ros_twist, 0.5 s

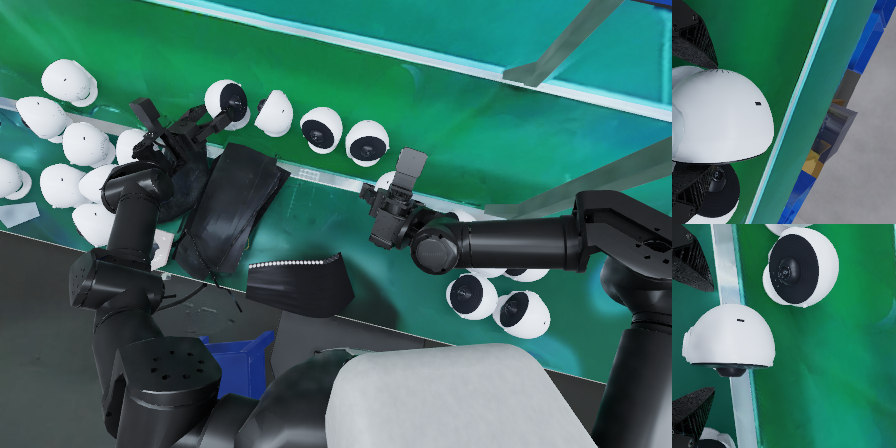R 431 10 127, 46 -7 -88, -13 -99 1, 92. L 583 508 91, 89 -27 -36, -11 -90 42, 87. Camera 192 87 932, 16 5 -99, 23 -97 -1

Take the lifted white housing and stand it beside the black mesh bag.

right_twist: {linear: {x: 0.020, y: -0.003, z: -0.051}, angular: {x: 0.00, y: -0.03, z: 0.00}}
right_gripper: {position: 0.092}
left_twist: {linear: {x: 0.000, y: 0.000, z: -0.025}, angular: {x: 0.00, y: 0.00, z: 0.00}}
left_gripper: {position: 0.065}
